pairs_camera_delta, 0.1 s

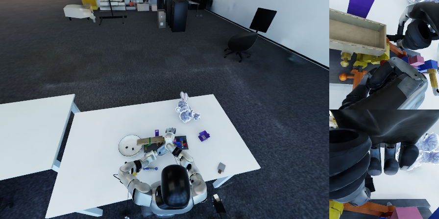R 36 203 1067, -4 63 77, -4 77 -63, 9, tips 8 -85 131, 7 -107 130, 13 -77 86, 27 -80 86, 39 -82 70. L 12 266 1023, 28 -13 95, 87 -39 -30, 15, tips 9 79 132, 5 107 131, 10 78 86, 25 81 82, 38 84 71. Camera 1011, 2 -66 -75

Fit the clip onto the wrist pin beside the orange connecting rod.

R: position x=-3 y=+2 z=+1 rotation rx=+0.0 ry=+0.2 rz=+0.0 grip=-9 thumb thumb_x=+0 thumb_y=+0 thumb_z=+0 middle middle_x=+0 middle_y=+0 middle_z=+0 ring ring_x=+0 ring_y=+0 ring_z=+0 | L: position x=+0 y=+0 z=+0 rotation rx=+0.0 ry=+0.0 rz=+0.1 grip=-15 thumb thumb_x=+0 thumb_y=-1 thumb_z=+0 index index_x=+0 index_y=+0 index_z=+0 middle middle_x=+0 middle_y=+0 middle_z=+0 little little_x=+0 little_y=+0 little_z=+0
